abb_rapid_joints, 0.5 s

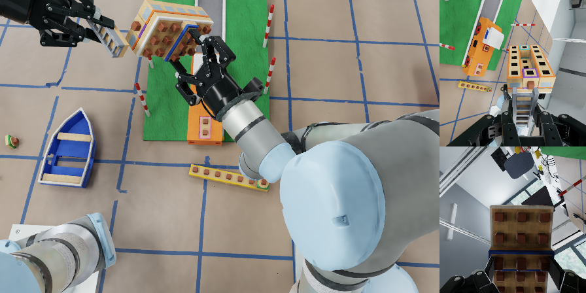R joints 113 -69 132 -253 -71 130, 440 46 361, 75 65 15, -31 54 -79, 77. L joints -67 -72 -100 -120 39 14, 403 176 438, 10 -80 -60, 29 -55 78, 32. Camera -4 -44 900, 39 1 -92, 5 -100 1
T_ROB_R: MoveAbsJ [112.9,-68.9,132.3,-252.6,-71.4,129.6], vmax, fine, tool0;
T_ROB_R: g_MoveTo 77.3;
T_ROB_L: MoveAbsJ [-66.7,-71.8,-99.8,-120.2,39.5,14.1], vmax, fine, tool0;
T_ROB_L: g_MoveTo 31.9;

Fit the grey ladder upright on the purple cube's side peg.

T_ROB_R: MoveAbsJ [113.2,-67.5,132.0,-254.0,-71.7,129.7], vmax, fine, tool0;
T_ROB_R: g_MoveTo 37.9;
T_ROB_L: MoveAbsJ [-67.8,-72.0,-99.9,-119.2,38.8,12.7], vmax, fine, tool0;
T_ROB_L: g_MoveTo 0.0;
